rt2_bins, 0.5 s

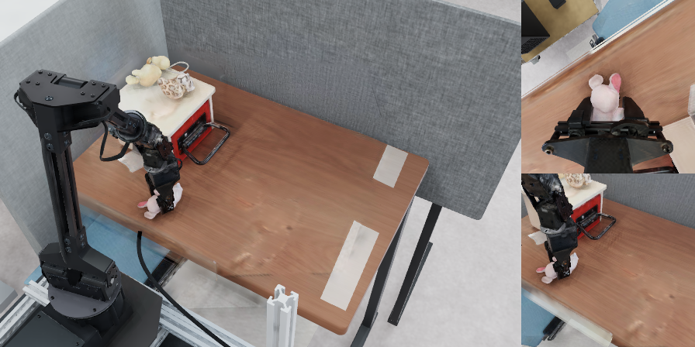R 230 68 27, 0 0 -100, 48 88 1, 34. Camera -207 -427 835, 55 35 -76, 54 -84 0

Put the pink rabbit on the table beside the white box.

0 128 127 128 128 124 128 2
